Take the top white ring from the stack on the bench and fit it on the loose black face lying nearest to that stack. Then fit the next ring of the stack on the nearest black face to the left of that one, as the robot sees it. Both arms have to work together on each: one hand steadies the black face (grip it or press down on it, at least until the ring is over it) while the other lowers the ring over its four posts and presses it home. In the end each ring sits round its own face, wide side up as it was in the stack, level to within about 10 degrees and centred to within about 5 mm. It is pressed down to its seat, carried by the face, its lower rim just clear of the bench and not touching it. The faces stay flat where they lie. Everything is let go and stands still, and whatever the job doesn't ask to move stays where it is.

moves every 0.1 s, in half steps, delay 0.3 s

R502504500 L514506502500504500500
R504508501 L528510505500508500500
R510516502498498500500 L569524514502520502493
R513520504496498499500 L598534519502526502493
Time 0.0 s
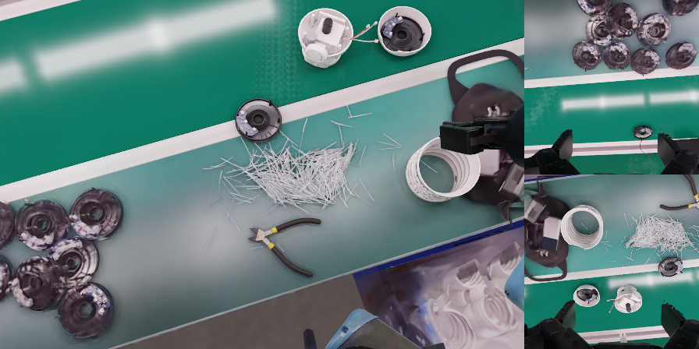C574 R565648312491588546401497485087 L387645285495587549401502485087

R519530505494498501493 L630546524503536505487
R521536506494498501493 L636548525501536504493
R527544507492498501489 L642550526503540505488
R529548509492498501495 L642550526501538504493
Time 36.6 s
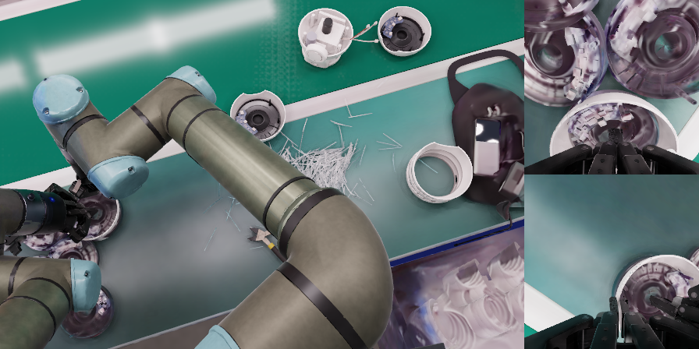C574 R417738317492598483441482421004 L408744306528594519443501582000

R502506500 L494476499
R502506500 L494476499
R500504500 L494478499
L492478499
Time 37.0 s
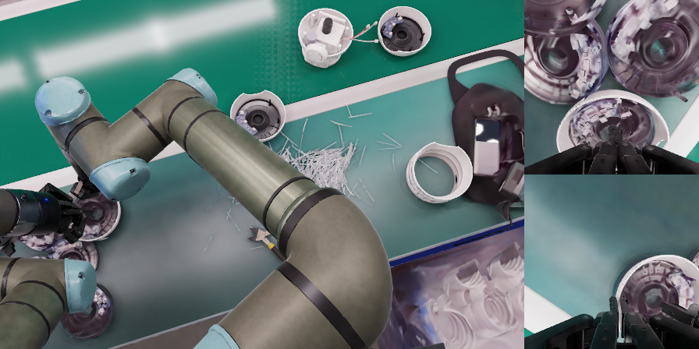C574 R418740316492598483441482421004 L407740305528594519443501582000

L496484499
L498490502
L500496502
hold
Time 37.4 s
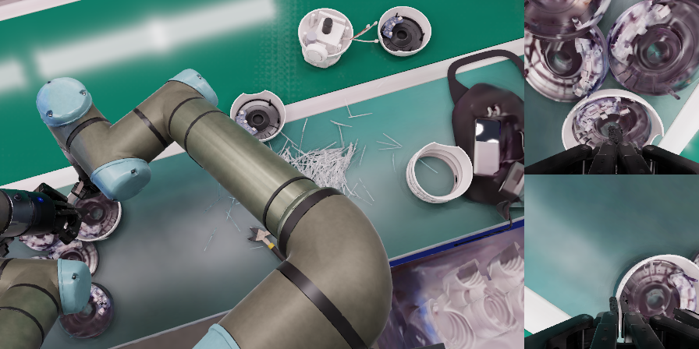C574 R418740316492598483441482421004 L406737304528594519443501582000

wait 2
R500502500500500500514
R500502500500500500512
R500502500500500500512
hold
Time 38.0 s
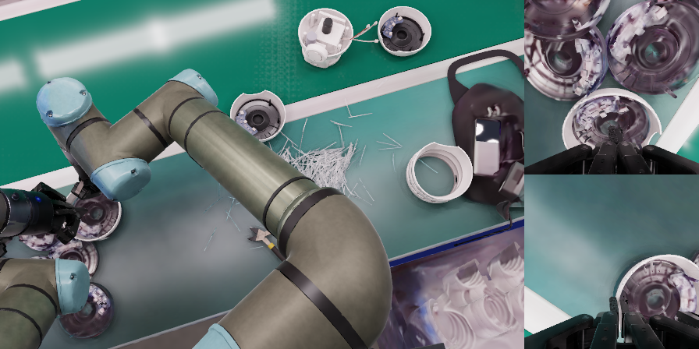C574 R418740316492598483441482421004 L406736304528594519443500582000

hold
hold
hold
hold
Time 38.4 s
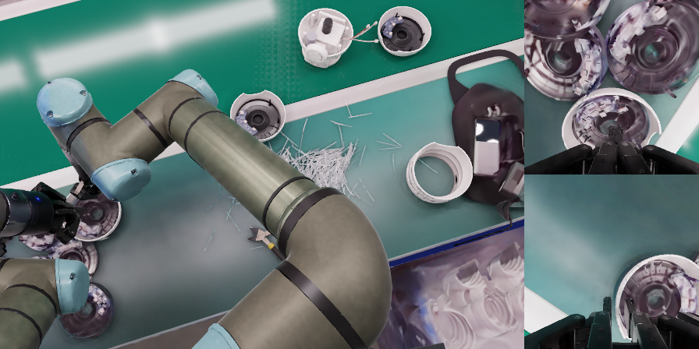C574 R418740316492598483441482421016 L406736304528594519443500582000

R502476502 L494482497
R503454507 L491464492
R509420518500500502500 L480438486
R514402527 L475426481
R525388543 L462412475
R534382552 L456410470
R532402550 L460426473
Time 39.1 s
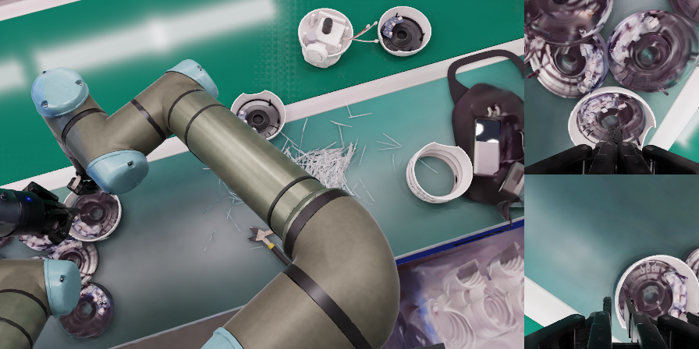C574 R419732318492598483441481421016 L404729303528594519443501582000

R526424537 L469444478
R511462518 L486472489
R507478509 L493488495
R500492502
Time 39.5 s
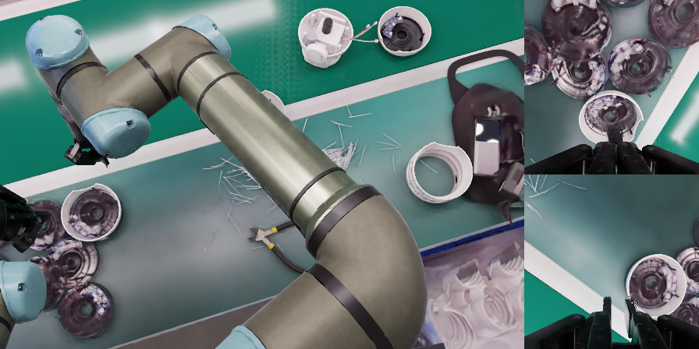C574 R424714326491598483441481421016 L397715298528594519443500582000

R500494500
R500494502
R500494500
R500496500
hold
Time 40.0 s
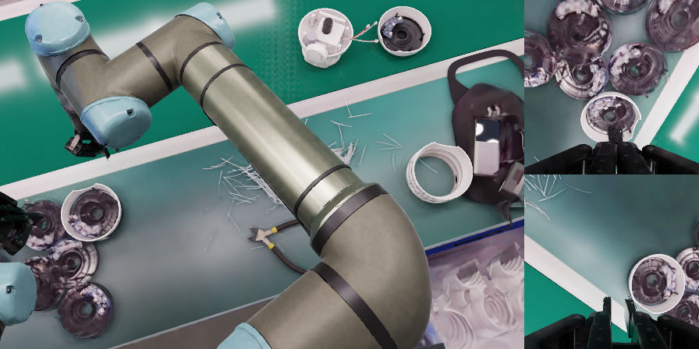C574 R425711328491598483441481421016 L396712297528594519443500582000

hold
hold
hold
hold
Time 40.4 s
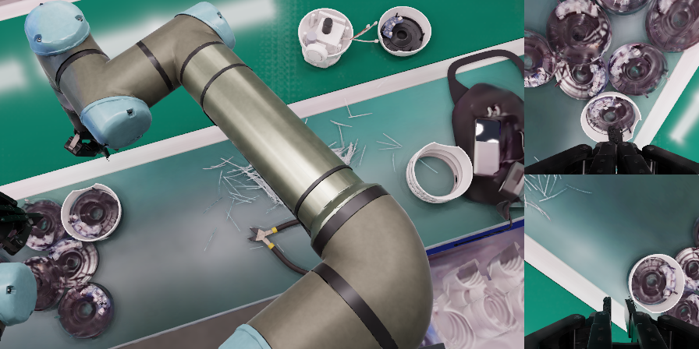C574 R425711328491598483442481421016 L396712297528594519443500582000

hold
hold
hold
hold
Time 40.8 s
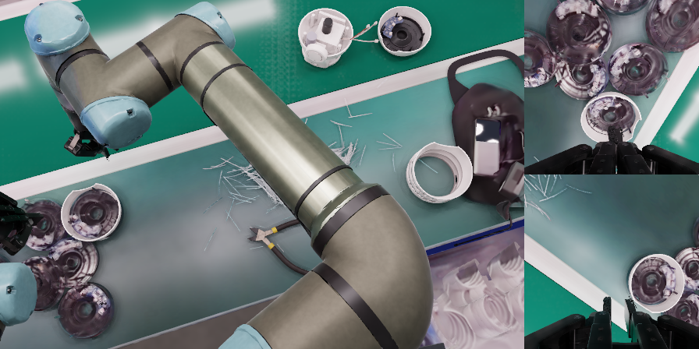C574 R425710328491598483442481421016 L396712297528594519443500582000

hold
hold
hold
hold
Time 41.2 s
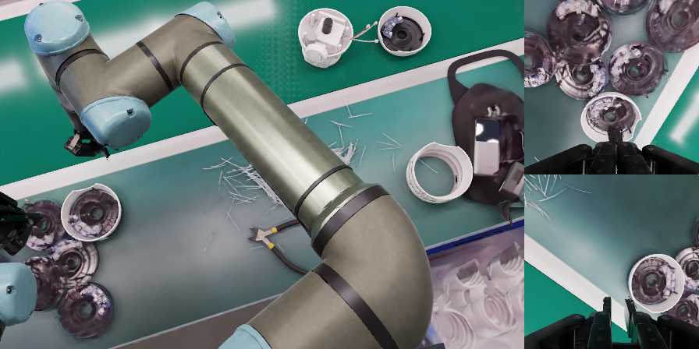C574 R425710328491598483442481421016 L396712297528594519443500582000

done
